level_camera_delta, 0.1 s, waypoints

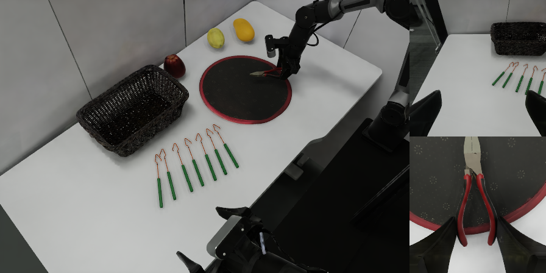R 257 784 771, -16 99 -2, -4 2 100, 48. L 2 588 178, -68 47 57, 65 3 76, 100. Camera 839, 1 84 55, 100 -1 0

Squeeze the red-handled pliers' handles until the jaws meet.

R494494498501476501456
